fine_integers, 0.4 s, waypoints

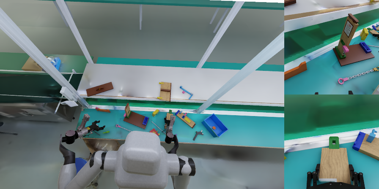R 405 -267 18, 84 -17 -52, -19 -98 1, 64. L 268 364 164, 56 -55 -62, -58 -80 18, 69. Camera 12 8 1196, 49 1 -87, 6 -100 2
40480,-26721,1816,26409,-2531,14859,6391,26785,36426,16448,24122,-6716,10639,6870

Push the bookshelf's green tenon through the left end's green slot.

40899,-26760,7065,26264,-2569,15157,2298,26781,36399,16446,24127,-6723,10641,6927
